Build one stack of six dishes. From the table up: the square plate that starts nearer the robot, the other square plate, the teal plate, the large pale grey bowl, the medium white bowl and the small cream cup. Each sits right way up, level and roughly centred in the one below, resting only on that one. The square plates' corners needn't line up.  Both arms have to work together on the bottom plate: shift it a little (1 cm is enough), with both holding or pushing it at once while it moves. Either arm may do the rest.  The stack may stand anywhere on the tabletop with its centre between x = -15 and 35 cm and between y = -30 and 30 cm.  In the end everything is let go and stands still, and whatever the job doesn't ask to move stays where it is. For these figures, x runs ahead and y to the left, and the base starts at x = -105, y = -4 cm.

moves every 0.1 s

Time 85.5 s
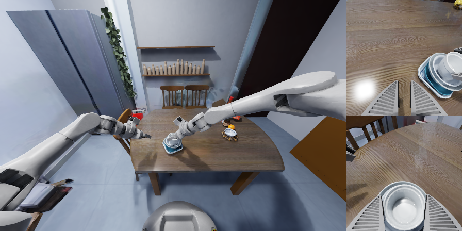C534 R496642387455577546569498572088e598535311 L449638382538578550591478465024e385559266 E500533

R498513500
R497510499
R497506500
R497505499
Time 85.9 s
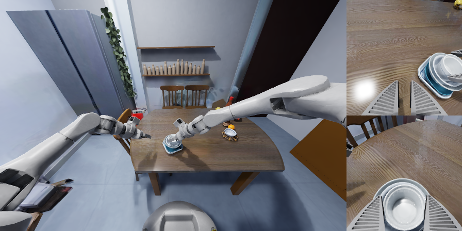C534 R496646387455577546569498572088e597537311 L449638382538578550591478465024e385559266 E500533

R498502500501500501515
R498501500501500501515
R499501500500500501514
R499501500500500501505
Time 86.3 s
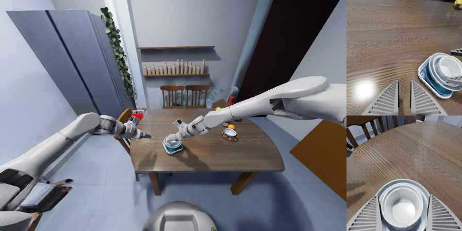C534 R495646388455576546569497572101e597538311 L449638382538578550591478465024e385559266 E500533

R500501499
hold
hold
R501495498
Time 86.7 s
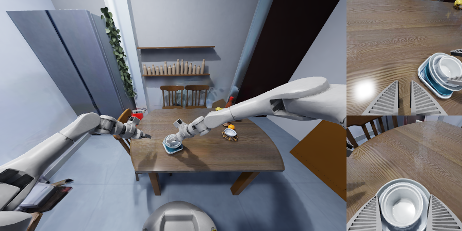C534 R495646387454576546569498572101e597538310 L449638382538578550591478465024e385559266 E500533

R504490496
R504490498
R506490498
R507489496
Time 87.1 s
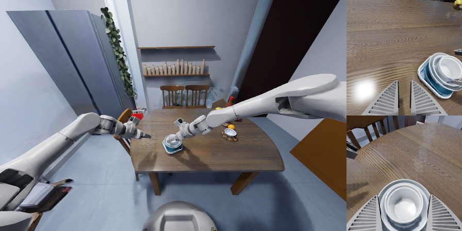C534 R496642385454576546569498572101e600536309 L449638382538578550591478465024e385559266 E500533

R506491497
R505491498
R506488497
R506487497
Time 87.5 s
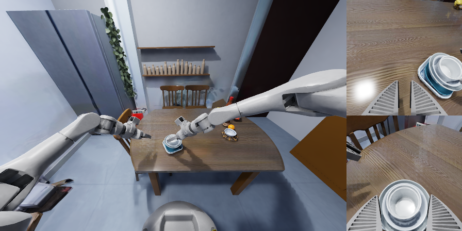C534 R497639384454576546569498572101e602534308 L449638382538578550591478465024e385559266 E500533

R506487497
R507487497
R507487497
R506487497
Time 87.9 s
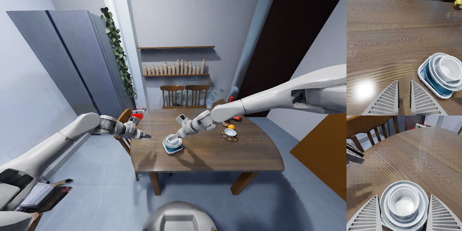C534 R499633383454576546569498572101e604530307 L449638382538578550591478465024e385559266 E500533

R506486497
R506487497
R504492499
R503497500
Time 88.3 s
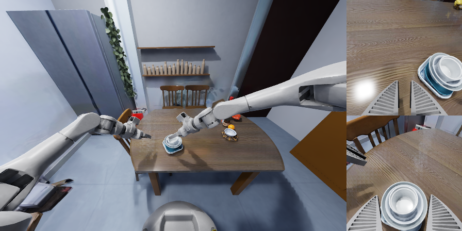C534 R500630382454576546569498572101e606528306 L449638382538578550591478465024e385559266 E500533

R503499499
R502500499
R502500500
hold
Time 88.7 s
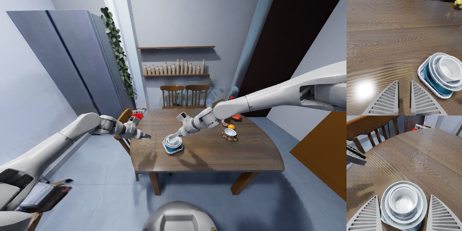C534 R500630382454576546569498572101e606528306 L449638382538578550591478465024e385559266 E500533

hold
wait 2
R499506501499500500505
R498511502499500500505
R497510499
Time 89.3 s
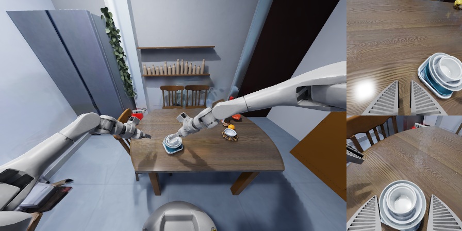C534 R501632383455577546569498572105e605529306 L449638382538578550591478465024e385559266 E500533

R495511500
R494512502
R494509501
R494510501
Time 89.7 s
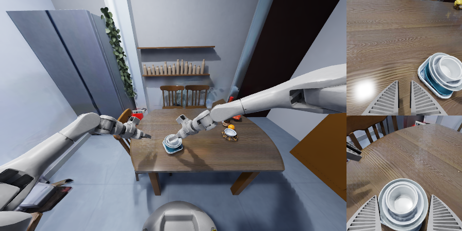C534 R500636383455577545569498572105e603531307 L449638382538578550591478465024e385559266 E500533

R494512502
R495509500
R495509500
R494510501499500501500
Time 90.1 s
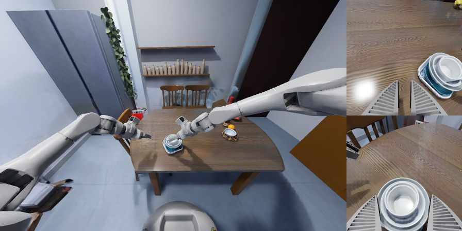C534 R499640384455577545569498572105e602533308 L449638382538578550591478465024e385559266 E500533

R495510501
R494508501
R493507502
R492506503
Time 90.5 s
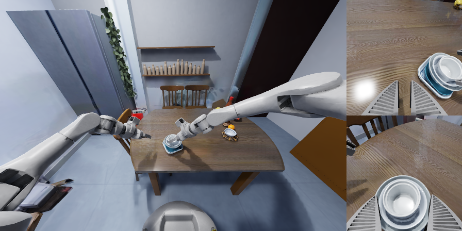C534 R498644385455578545570499572105e600535309 L449638382538578550591478465024e385559266 E500533

R492503503
R492502502
R493503502
R493503503
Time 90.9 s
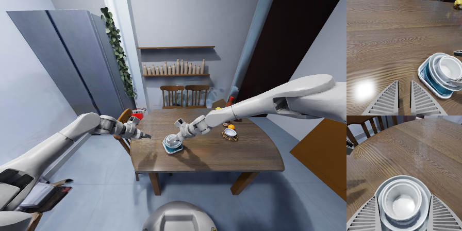C534 R497646386455578545570499572105e598537310 L449638382538578550591478465024e385559266 E500533

R493502503
R493502502
R493501501
R493500502
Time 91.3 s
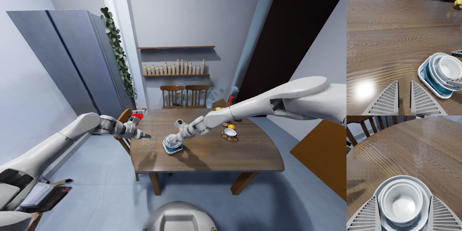C534 R496647387455578545570499572105e597538311 L449638382538578550591478465024e385559266 E500533

R494500502
R494500502
R494499501501500502460
R495498501501500502460
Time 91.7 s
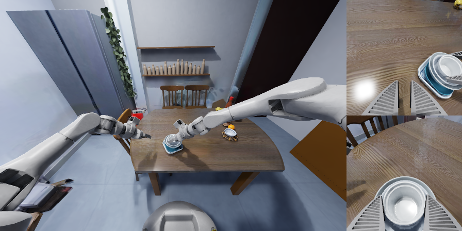C534 R495648387455577545570499572087e596539311 L449638382538578550591478465024e385559266 E500533

R497499501501500501460
R497499501500500501460
R498499501500500501460
R498497500
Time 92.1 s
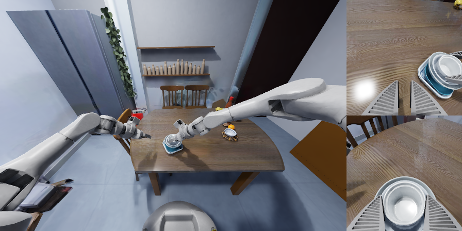C534 R495648387454577545570499572087e597539311 L449638382538578550591478465024e385559266 E500533

R498495500
R498492500
R498489500
R500492501
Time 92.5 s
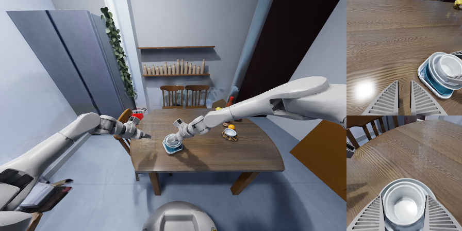C534 R494646387454577545570500572087e597538311 L449638382538578550591478465024e385559266 E500533

R501496502
R501497501
R500497501
R500498501
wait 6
R501500499500500502490
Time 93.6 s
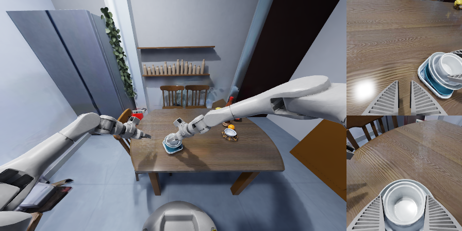C534 R495645387454577545570500572087e597538310 L449638382538578550591478465024e385559266 E500533

R502501500500500504490
R502502500501500505490
R502504499500500503490
R502504497500500503490
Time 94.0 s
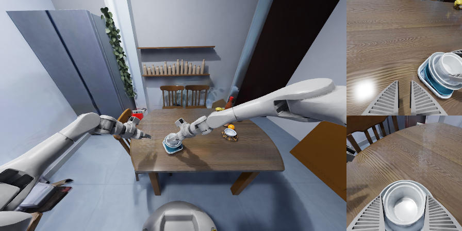C534 R495645388450574545569503572087e600539309 L449638382538578550591478465024e385559266 E500533

R502503499500500505490
R503505498500500505490
R503504499500501503490
R502504498
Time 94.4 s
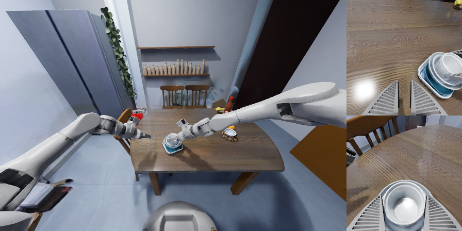C534 R496645388447571545569506572087e602541307 L449638382538578550591478465024e385559266 E500533

R500504498
R500505499
R500505499
R500505498
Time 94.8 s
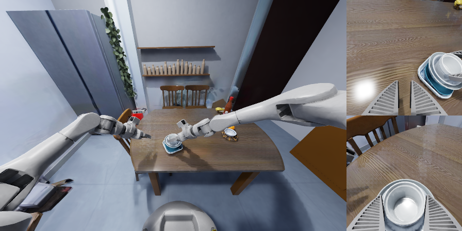C534 R496646388447571545570507571087e602541307 L449638382538578550591478465024e385559266 E500533

R500505498
R500504498
R500503498
R500502499
R500502498
R499502498
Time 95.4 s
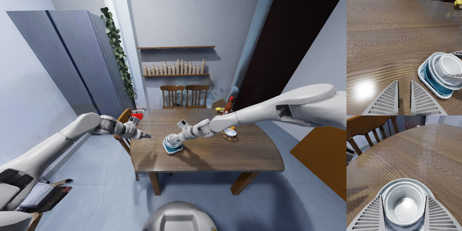C534 R496647387447571545570507571087e602542307 L449638382538578550591478465024e385559266 E500533

R499502499
hold
hold
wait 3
R500500500500499501490
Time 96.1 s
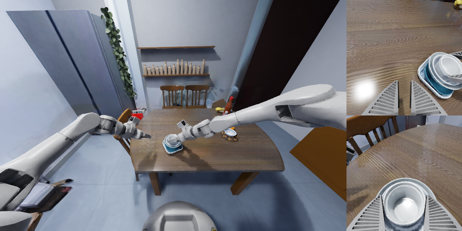C534 R496647387446571545569507572087e602542307 L449638382538578550591478465024e385559266 E500533

R500500500500499501517
R501500500500500500517
R501500500500500500516
R501500500500500500505
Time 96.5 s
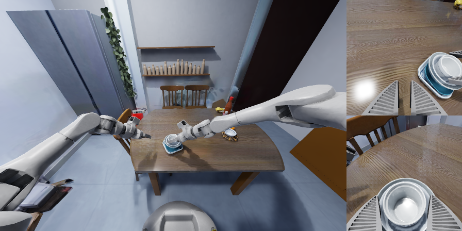C534 R496647387446571545569507572102e602542307 L449638382538578550591478465024e385559266 E500533

hold
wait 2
R503495497
R505490495
R504491498
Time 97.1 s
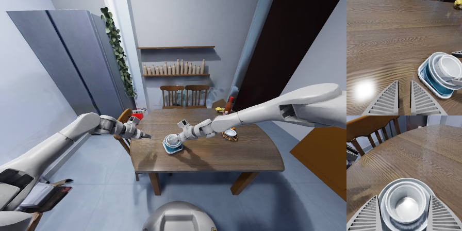C534 R496645386445570545569508572102e604541306 L449638382538578550591478465024e385559266 E500533

R506492498
R508491495
R507493498
R506491499
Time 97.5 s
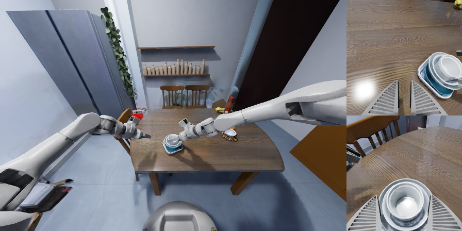C534 R498642385445570545569508572102e606539304 L449638382538578550591478465024e385559266 E500533

R506489496
R506489497
R506488497
R507487497
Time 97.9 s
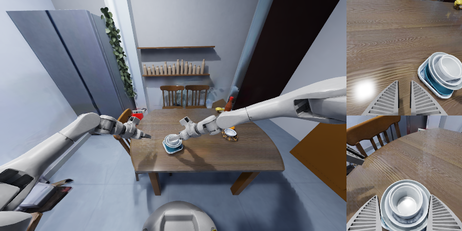C534 R500637383445570545569508572102e609536303 L449638382538578550591478465024e385559266 E500533

R507488497
R507489497
R506488496
R506488497
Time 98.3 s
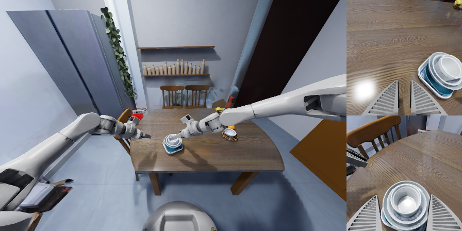C534 R501632382445570545569508572102e611533301 L449638382538578550591478465024e385559266 E500533

R505493499
R503499500
R502501499
R502501499
R502501499
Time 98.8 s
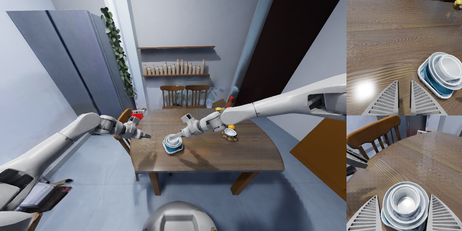C534 R502631382445570545569507572102e612532301 L449638382538578550591478465024e385559266 E500533

R502501498
R501501499
hold
hold
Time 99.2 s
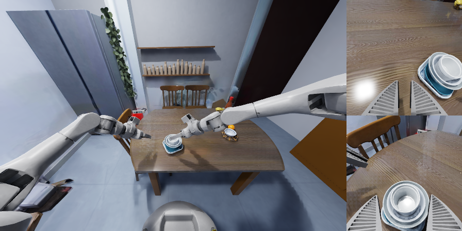C534 R502631382445571545569507572102e612532301 L449638382538578550591478465024e385559266 E500533

hold
hold
hold
hold
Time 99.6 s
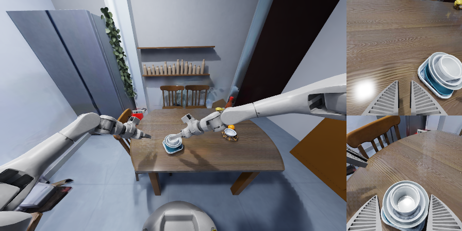C534 R502631382445571545569507572102e612532301 L449638382538578550591478465024e385559266 E500533

hold
hold
hold
hold
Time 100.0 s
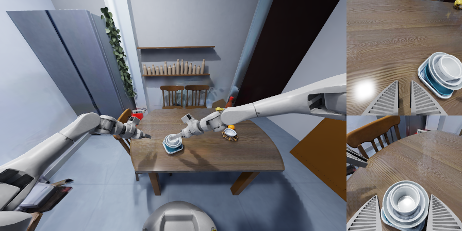C534 R502631382445571545569507572102e612532301 L449638382538578550591478465024e385559266 E500533

hold
hold
hold
hold
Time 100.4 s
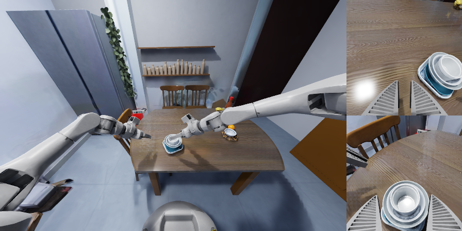C534 R502631382445571545569507572102e612532301 L449638382538578550591478465024e385559266 E500533

done
